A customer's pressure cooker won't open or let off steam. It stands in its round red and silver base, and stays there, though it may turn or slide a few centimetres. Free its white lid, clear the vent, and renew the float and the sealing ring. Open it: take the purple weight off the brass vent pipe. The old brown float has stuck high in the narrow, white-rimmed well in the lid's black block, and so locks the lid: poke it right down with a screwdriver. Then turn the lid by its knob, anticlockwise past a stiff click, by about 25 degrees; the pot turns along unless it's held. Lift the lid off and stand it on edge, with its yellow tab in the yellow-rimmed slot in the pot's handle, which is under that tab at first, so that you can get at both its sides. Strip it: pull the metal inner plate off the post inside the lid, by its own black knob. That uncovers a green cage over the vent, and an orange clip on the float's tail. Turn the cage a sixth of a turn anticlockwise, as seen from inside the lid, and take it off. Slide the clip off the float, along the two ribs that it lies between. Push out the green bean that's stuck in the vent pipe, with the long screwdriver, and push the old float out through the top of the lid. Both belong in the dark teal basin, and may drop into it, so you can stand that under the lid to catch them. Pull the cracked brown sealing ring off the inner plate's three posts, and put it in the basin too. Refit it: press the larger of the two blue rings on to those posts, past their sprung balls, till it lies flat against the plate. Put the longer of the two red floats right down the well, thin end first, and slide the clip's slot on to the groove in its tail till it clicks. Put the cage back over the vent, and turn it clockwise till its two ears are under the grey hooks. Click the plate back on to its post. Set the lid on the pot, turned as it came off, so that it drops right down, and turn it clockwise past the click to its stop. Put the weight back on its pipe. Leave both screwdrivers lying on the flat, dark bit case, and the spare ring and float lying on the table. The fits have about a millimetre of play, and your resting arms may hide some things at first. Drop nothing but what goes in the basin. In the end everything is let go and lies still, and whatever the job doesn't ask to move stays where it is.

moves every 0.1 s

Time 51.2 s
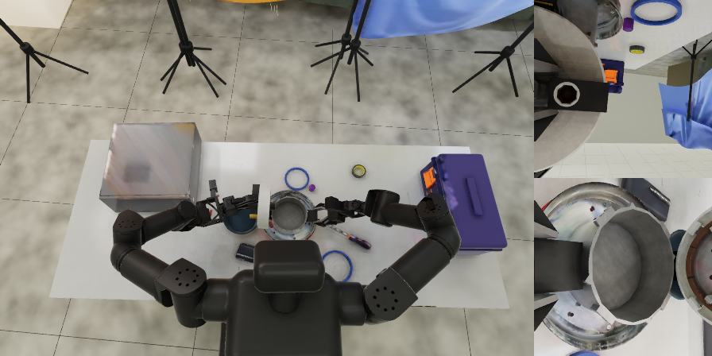C568 R545830344430571504506500600059e617723304 L484804353596504528501400509034e390742295

R500500500500500500517
R500500500500500500505
hold
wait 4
R511487499499500501500
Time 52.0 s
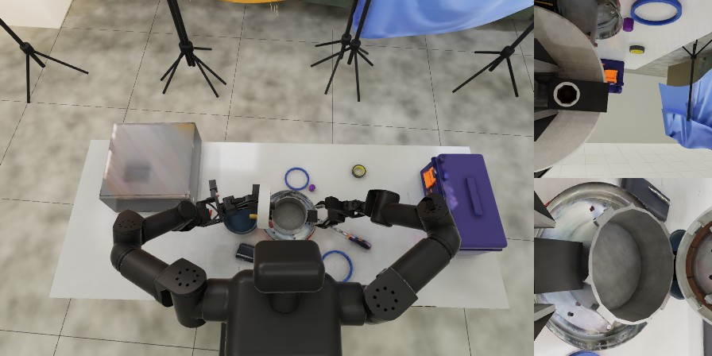C568 R545830344429571503505501600071e618723303 L484804353596504528501400509034e390742295

R522473499497501502500
R513475502494504507500
R496483502491505511500
R489489500489504512500
